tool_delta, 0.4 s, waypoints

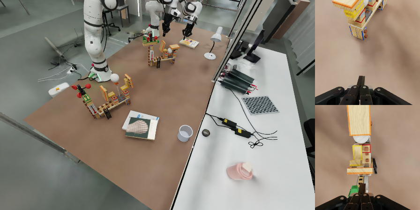R 92 537 1207, -15 99 -6, 37 0 -93, 0. L 347 684 1474, -35 82 -44, -74 4 67, 0. Camera 860, 5 80 60, 100 -6 0

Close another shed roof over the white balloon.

R491497567500488500499 L493497500500499501499
